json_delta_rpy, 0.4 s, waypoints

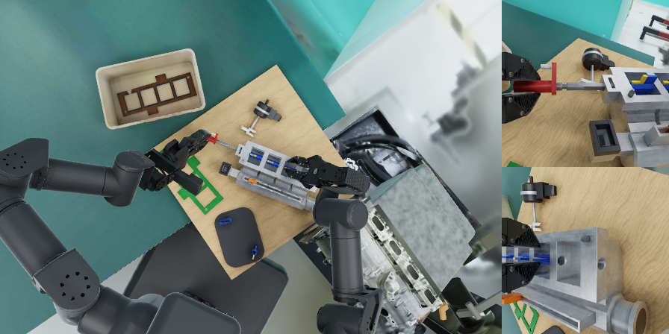R 465 -34 124, -11 57 -82, -98 -18 1, 18. L 422 232 97, 71 -24 -67, -70 -11 -70, 16. Camera 356 33 1532, 4 3 -100, 50 -87 0

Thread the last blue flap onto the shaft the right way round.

{"right": {"position": {"x": -4.2, "y": -1.1, "z": 28.6}, "rotation": {"roll": -0.4, "pitch": -0.8, "yaw": 0.8}, "grip": 0.18}, "left": {"position": {"x": -0.1, "y": -0.9, "z": 0.3}, "rotation": {"roll": -0.1, "pitch": -0.1, "yaw": 0.0}, "grip": 0.00}}
